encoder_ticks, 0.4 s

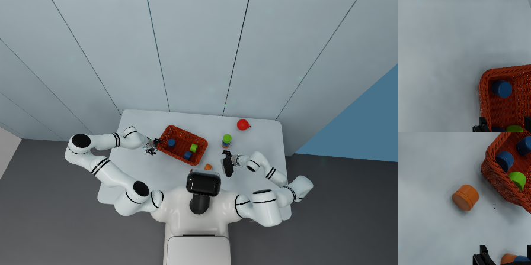R joints 22 83 -127 -114 41 61 -53, 325 -146 148, 36 31 -88, 86 26 44, 61. L joints -57 -38 -22 -113 -86 39 61, 335 259 231, 27 -13 -95, 85 -44 30, 61. Camera -123 7 1336, 46 1 -89, 6 -100 2
2298,2989,605,752,2517,2740,1442,61,1404,1621,1802,761,1069,2491,2739,61

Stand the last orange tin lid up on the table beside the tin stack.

2237,2999,616,753,2564,2696,1516,62,1478,1669,1791,832,934,2459,2937,62
